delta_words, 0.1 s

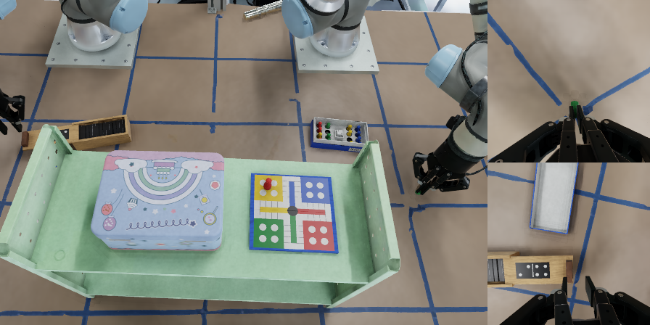R -514 718 484, 1 100 0, -97 0 -23, 30. L 464 763 369, -11 99 -12, 84 3 -55, 8. Camera 807, 4 87 49, 100 -5 0

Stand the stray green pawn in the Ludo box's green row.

R right 0 L right 3 down 4 away 1 tipnear 24 tipleft 14 close 8
